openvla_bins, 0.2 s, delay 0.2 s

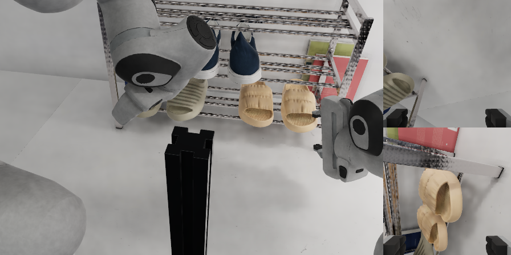R 327 10 870, -32 -23 92, 14 95 28, 78. L -122 -51 792, -50 40 77, -56 53 -64, 77. Camera 704, 0 -77 -64

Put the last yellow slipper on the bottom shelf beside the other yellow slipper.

128 128 128 128 128 128 255 128 128 128 128 128 128 255
